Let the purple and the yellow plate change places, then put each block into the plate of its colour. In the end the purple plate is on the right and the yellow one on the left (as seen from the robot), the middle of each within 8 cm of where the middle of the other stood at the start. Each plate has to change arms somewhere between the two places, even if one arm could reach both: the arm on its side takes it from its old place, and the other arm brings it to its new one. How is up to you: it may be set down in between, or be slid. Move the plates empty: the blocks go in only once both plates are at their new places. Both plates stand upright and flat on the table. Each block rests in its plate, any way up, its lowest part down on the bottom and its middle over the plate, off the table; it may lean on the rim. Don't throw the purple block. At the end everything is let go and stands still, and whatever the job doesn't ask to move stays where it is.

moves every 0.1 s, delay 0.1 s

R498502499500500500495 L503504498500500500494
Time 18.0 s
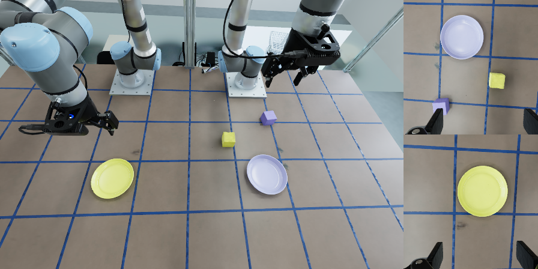C560 R424624325492600499401492493088 L569592354506600496400505493087

R496505499500500499495 L506509496500500501494
R491511496500500497489 L514522491500500502489
R485518495500500495489 L521534485500500504489
R478528491501500492488 L531551478500501507487
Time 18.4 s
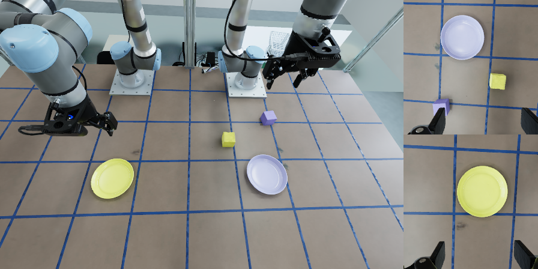C560 R423625324494600499400494493083 L571595353505600496400505493081

R471536489501501489489 L540565472500501510489
R464545486501501484488 L548577467500501513487
R458553484501501480489 L553584464501501516489
R453558482501501476488 L555588463501502518487
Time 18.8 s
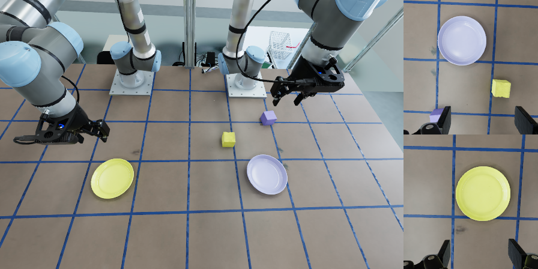C560 R416634321504600500400504494071 L581610346496600497400496494070

R450561481501502473489 L557591462501502519489
R448563481501502471488 L557592462500502520487
R448563480501502470489 L558592461500502521489
R447563480501502470488 L558592461500501521487
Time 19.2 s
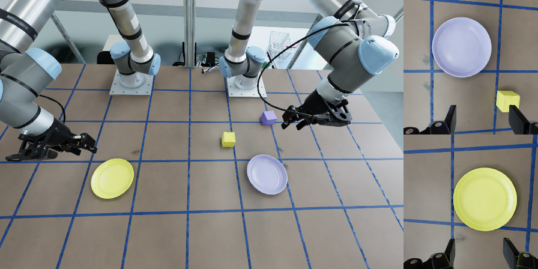C560 R404649317526597501404526495060 L594632336480598498402480496059

R448563480501502471489 L558592461500501520489
R450559482501502474488 L557591462500501519487
R453554482501501477489 L556590462500501517489
R460547485501501482488 L551580465500501514487
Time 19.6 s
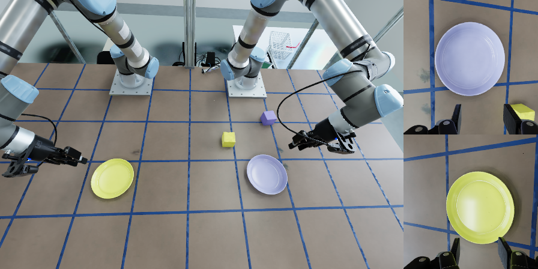C560 R392664312548588502412548497049 L608654327464593499407464496048

R466540487501501486489 L546572469500501511489
R474530490500501490488 L536556476500501508487
R481522493500501493489 L527542482500501506489
R487514496500500496494 L518527488499500504492
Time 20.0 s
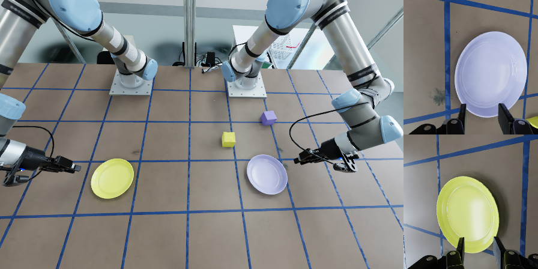C560 R385673309557582502418557498038 L618670320456590499410456497037

R492508497500500498495 L511516493499500502495
R496504498 L506508496
R498502499 L503504498
L502501498
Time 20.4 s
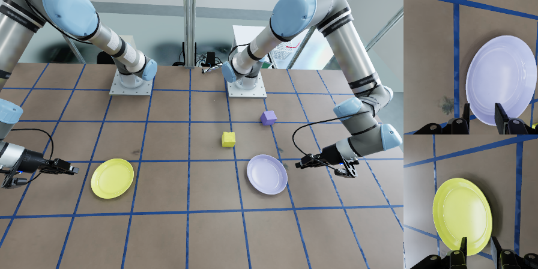C560 R383675309559581502419559498033 L620674319455589499411455497031

hold
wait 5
R501505500 L499505500
R502511500 L498511500
R505527500 L495527499
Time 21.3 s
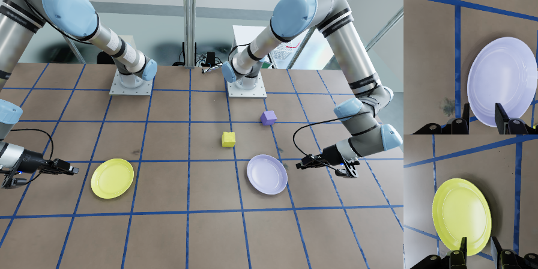C560 R383675308559581502419559498033 L621675318455589498411455498032

R508542501 L492541499
R513552501 L488552499
R517558501 L485557499
R518551501500500500493 L485551499501500500495
